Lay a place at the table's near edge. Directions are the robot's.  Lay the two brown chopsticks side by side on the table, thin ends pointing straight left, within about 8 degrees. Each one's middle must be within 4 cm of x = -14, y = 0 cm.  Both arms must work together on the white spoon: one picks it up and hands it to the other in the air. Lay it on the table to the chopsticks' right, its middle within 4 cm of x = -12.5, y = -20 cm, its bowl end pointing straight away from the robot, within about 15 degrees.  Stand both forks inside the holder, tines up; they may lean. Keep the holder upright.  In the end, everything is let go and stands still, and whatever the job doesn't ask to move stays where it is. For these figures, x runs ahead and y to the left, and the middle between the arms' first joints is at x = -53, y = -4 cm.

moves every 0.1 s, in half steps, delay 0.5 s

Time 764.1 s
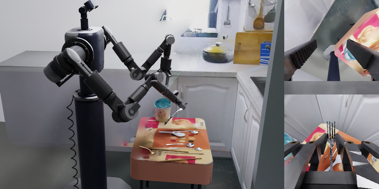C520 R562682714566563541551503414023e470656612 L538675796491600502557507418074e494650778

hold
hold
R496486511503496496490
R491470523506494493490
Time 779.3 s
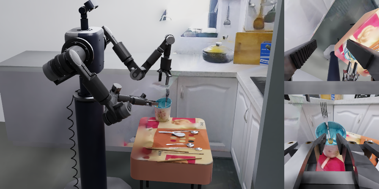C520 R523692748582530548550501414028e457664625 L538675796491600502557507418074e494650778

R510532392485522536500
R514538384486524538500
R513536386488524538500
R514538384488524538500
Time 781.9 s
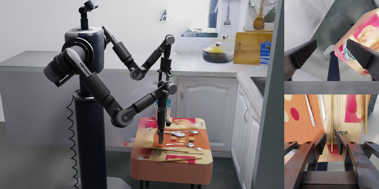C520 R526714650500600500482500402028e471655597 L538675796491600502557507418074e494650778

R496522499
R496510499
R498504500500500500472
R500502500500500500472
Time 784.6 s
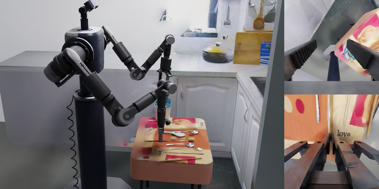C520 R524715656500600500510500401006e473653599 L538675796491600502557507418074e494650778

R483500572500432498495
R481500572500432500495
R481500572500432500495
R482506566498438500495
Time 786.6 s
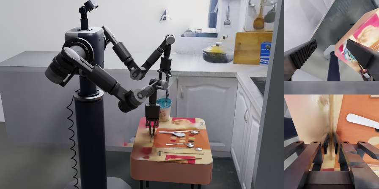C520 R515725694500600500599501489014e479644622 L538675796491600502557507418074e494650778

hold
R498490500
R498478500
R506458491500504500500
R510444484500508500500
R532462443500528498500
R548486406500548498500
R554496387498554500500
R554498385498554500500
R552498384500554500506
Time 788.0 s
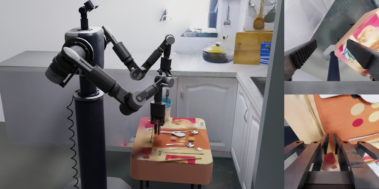C520 R525715672500600500586500450014e481643606 L538675796491600502557507418074e494650778

R550500384500556500500
R549498392500552500500
R546496397500548500500
R531498427500534500500
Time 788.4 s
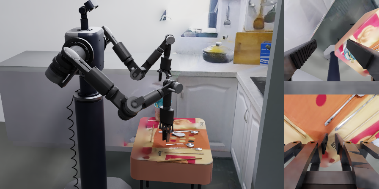C520 R535715652500600500563500422021e480643595 L538675796491600502557507418074e494650778

R520498453500522500500e501498496
R511498478500510500500e501502504
R503498496
hold
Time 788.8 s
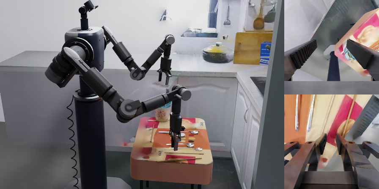C520 R546715626500600500523500403025e478642585 L538675796491600502557507418074e494650778

hold
hold
R498510502
R495520503
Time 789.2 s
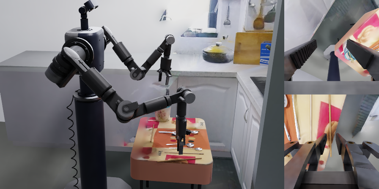C520 R549714619500600500513500401025e478641583 L538675796491600502557507418074e494650778

R491540504500500502500
R489554504
R491546504
R494536501
R498522502
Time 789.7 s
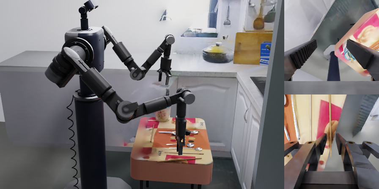C520 R549715620500600500513500401025e478643583 L538675796491600502557507418074e494650778

R498512502
R500504500500500500475
R500500500500500500475
R500500500500500500486
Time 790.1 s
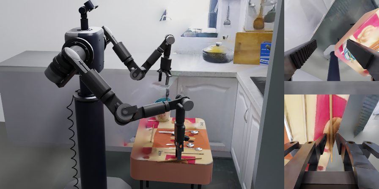C520 R548725620500600500513500401025e476645584 L538675796491600502557507418074e494650778

R498500500500500500495
R500500500500500500495
R500500500500500500495
R500490500
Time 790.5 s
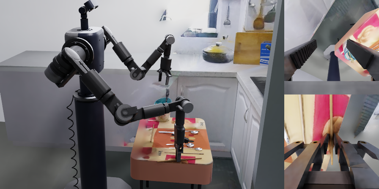C520 R548726620500600500513500401006e475646585 L538675796491600502557507418074e494650778

R500478500
R502456500
R502440498
R504450499
R504466499
R502484498
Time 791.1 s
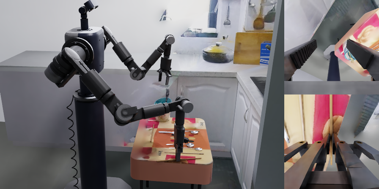C520 R547725621499600500513500401006e476645584 L538675796491600502557507418074e494650778

R502496498
hold
hold
R495498515500492500495
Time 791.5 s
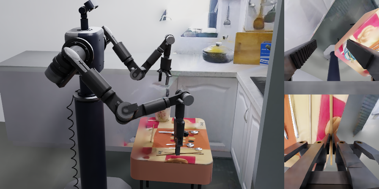C520 R547716621499600500514500401006e477643583 L538675796491600502557507418074e494650778

R488500530500486500495
R471502559500472500495
R459502590500460500495
R452504604500454500495
R448504612500450500495
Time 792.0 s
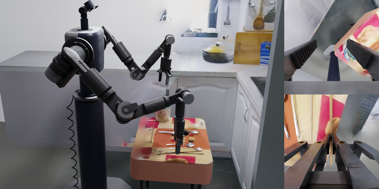C520 R547715621499600500515500401006e478643584 L538675796491600502557507418074e494650778

R448502614500450500495
R450502614500450500495
R450502614500450500495
R448500614500450500495
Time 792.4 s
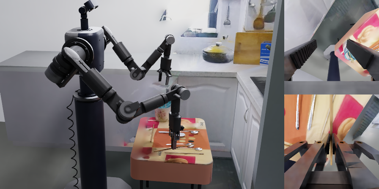C520 R540714637500600500541500409006e478644589 L538675796491600502557507418074e494650778

R448500616500450500495
R448500616502450500495
R448500616502450500495
R448502614500450500495e496494587
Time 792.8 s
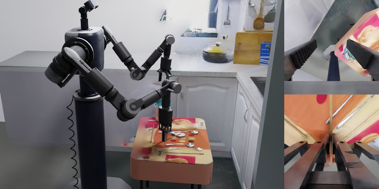C520 R528716661499600500572500430006e479646601 L538675796491600502557507418074e494650778

R452506603500456500495
R456510595502460500495
R475530554500478500495
R490546518
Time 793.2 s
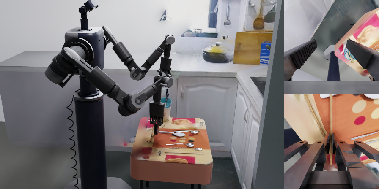C520 R518716684499600500593501462006e479645615 L538675796491600502557507418074e494650778

R494540501
R496526499
R498514502
R498508500
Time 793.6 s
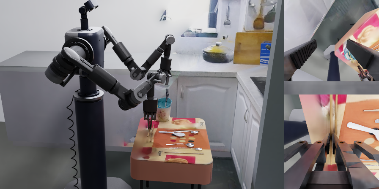C520 R511719702500600500599500489006e478644628 L538675796491600502557507418074e494650778

R500504500500498502514
R500502500500498502509
R500500502500500500507
hold
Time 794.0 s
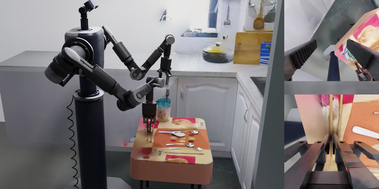C520 R510725702500600500599500488006e477646629 L538675796491600502557507418074e494650778

hold
hold
hold
hold
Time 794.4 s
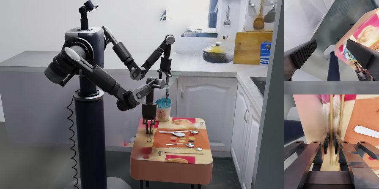C520 R510726702499600499599501489014e476646629 L538675796491600502557507418074e494650778

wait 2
R500488500
R500476500
R503456496500508498500
R506440493500514498500
R514452482498534502500 L513506488500504498500
R521468470493556505500 L525510477501506496500
R519476465491564504500 L551518451499514494500
R519476467491566504500 L574526429500522492500e504494493
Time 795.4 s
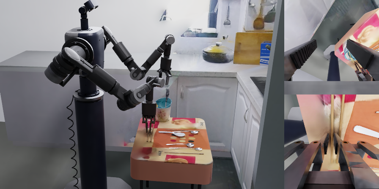C520 R509721702499600499599501487014e477645629 L538675796491600502557507418074e494650778

R519478467493564507500 L578530418500524492500e506496501
R519478467494566509500 L582532421500524490500
R519478465496566509508e515484489 L570534416500526488495
R519478465496566509508e516484483 L558534408502528488495
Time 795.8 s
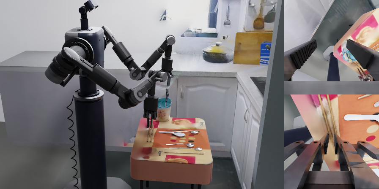C520 R512713696496600495587501451014e479642630 L544677791495600502552505415074e495649777

R523478460496566509511 L541540398502530488488e498508508
R520480463498566512507 L528542395500532488491e497516516
R520480463500566512509 L510546402505534487483
R522480464500566510506 L496548391502534488488
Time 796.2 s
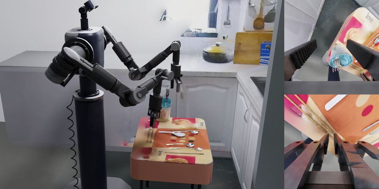C520 R516708689487599494552502414016e481640630 L562684773504600502536500407073e495649775

R522480464500566510507 L476548387500534488484e474530499
R520480463502566511505 L463546394500532488492e473534511
R520480463504568509500 L449546408502530488491
R520482461506566509500 L434542413500528490500
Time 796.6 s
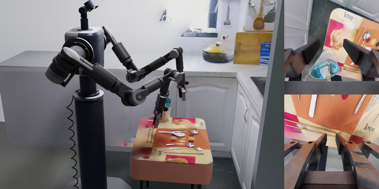C520 R520703681477597501502502400027e483639626 L570692751515599501514499401055e493651774

R520484463506562509500e487528456 L416540413498526491500e458542514
R517484465507562507500e482530460 L404538419498524491500e462540525
R512490472505542505500 L406536430500526490500
R508496481504524503500 L408536432500524492500
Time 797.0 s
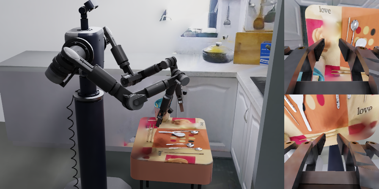C520 R524698674474595515452500412032e482642620 L563702728524597497489500401037e486657773

R504498491502512502500 L430528451499516496500e479518512
L455518468500510498500e497508516
L484508490503506496500
L496502497
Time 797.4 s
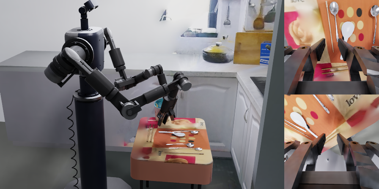C520 R528695668478593529420500440032e480647613 L545708709530595490470499405035e478665775

hold
hold
hold
L498510502
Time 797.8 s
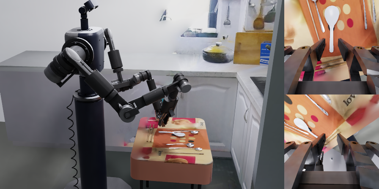C520 R528694667479593531417500444032e479648612 L535712701532594487462500407035e473668776

L495520503
L495540503498500502500
L495554503
L495544505
L497528505
L500512502
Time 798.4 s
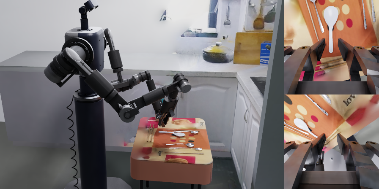C520 R528694667479593531417500444032e479648612 L535713701532594487462500407035e473669777

L500504502
hold
hold
L500502500
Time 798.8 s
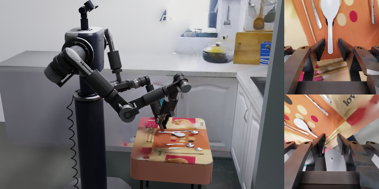C520 R528694667479593531417500444032e479648612 L534722701532594486462499408035e470671780

L500504500
L500506500
L500504500
L500504500
L500506500
L500506500
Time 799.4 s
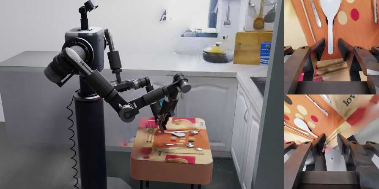C520 R528694667479593531417500444032e479648612 L534723702532594486462499408035e470671780

hold
L500504502
L500504500
L500504500
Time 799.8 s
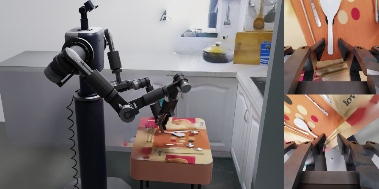C520 R528694667479593531417500444032e479648612 L534724701532594486462499408035e470672780

L500504500
L500504500
L500506500
L500506500
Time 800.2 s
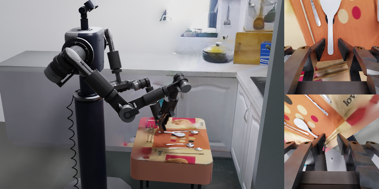C520 R528694667479593531417500444032e479648612 L534725702532594486462499408035e470672780

L498504500
L500500500
hold
L498498500
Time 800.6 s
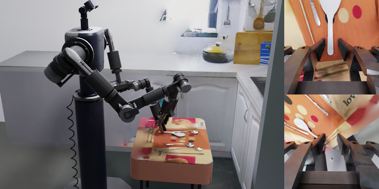C520 R528694667479593531417500444032e479648612 L534726701532594486462499408035e469672780

L498498500
hold
L500498500500500500490
L502498500500500500490
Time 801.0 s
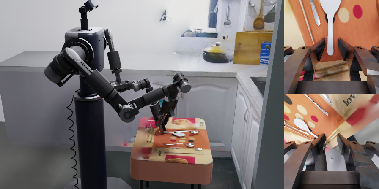C520 R528694667479593531417500444032e479648612 L534726702532594486462499407035e469672781

L502498500500500500470
L500500500500500500476
L500500500500500500487
L498500500500500500487
L498500500500500500487
L500488500
L500478500
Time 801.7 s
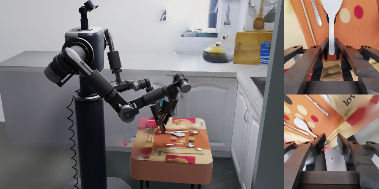C520 R528694667479593531417500444032e479648612 L534726702532594486462499407014e470672781

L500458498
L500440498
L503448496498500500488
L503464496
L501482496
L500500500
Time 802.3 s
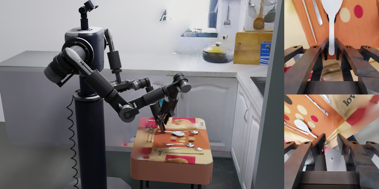C520 R528694667479593531417500444032e479648612 L533722703531594487463500407013e470671780

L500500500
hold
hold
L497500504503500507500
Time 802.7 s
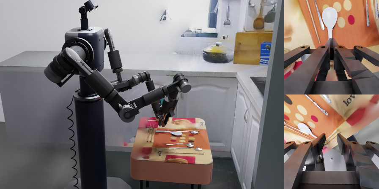C520 R528694667479593531417500444032e479648612 L533714702531594487462499407000e472670778

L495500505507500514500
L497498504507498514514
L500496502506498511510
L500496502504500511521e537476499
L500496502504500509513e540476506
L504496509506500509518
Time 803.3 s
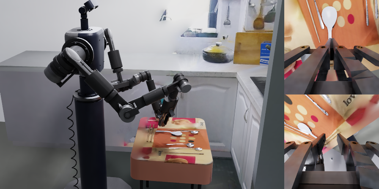C520 R528694667479593531417500444032e479648612 L533714703526596489462500407000e474668776

L499498506506498511512
L499498504505498513508
L497498504505500515500e539468500
L500496502503498507500e533478509
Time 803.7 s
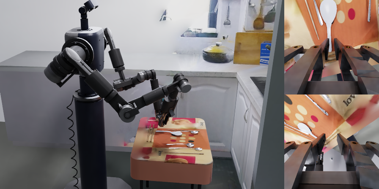C520 R528694667479593531417500444032e479648612 L532714703518598492463500407020e479663773

L509494504
hold
hold
hold
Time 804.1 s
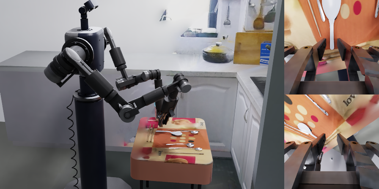C520 R528694667479593531417500444032e479648612 L529714704506600496463499407031e484659772

L500506502
L498514502
L496526501
L494538501e502506519
L495542503e504504519
L501538506
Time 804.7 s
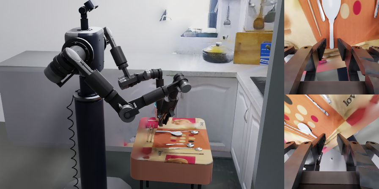C520 R528694667479593531417500444032e479648612 L531714705507600497464500407031e487657772

L500526502
L500516502
L500508502
hold
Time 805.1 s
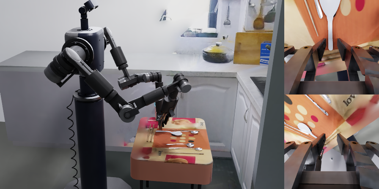C520 R528694667479593531417500444032e479648612 L530720704507600497464499407031e486658774

hold
hold
L500502500
L500504500
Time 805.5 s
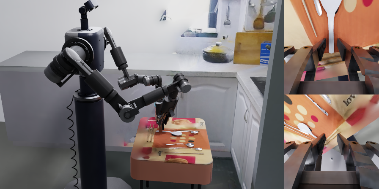C520 R528694667479593531417500444032e479648612 L530724705507600497464500407031e486659775

L500506500
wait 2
L500504500
L500506500
hold
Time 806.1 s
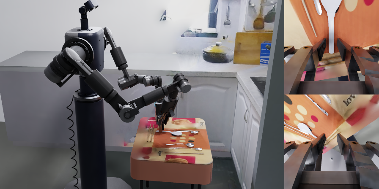C520 R528694667479593531417500444032e479648612 L530725705507600497464500407031e486659776

L500502500
L500504500
L500506500
hold
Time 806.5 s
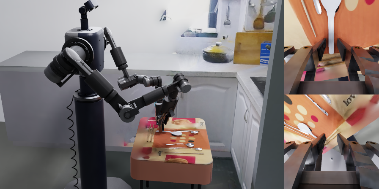C520 R528694667479593531417500444032e479648612 L530726705507600497464500407031e486660776

L500502500
L500500500
hold
hold
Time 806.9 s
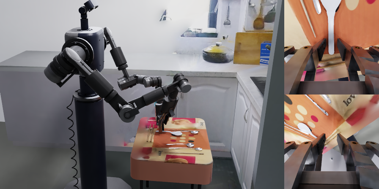C520 R528694667479593531417500444032e479648612 L530727705507600497464500407031e486660776

L498498500
L498496500
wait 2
L500498500500500500490
L502498498500500500490
L502498498500500500473
L500498500500500500480
L500500500500500500487
L500500500500500500487
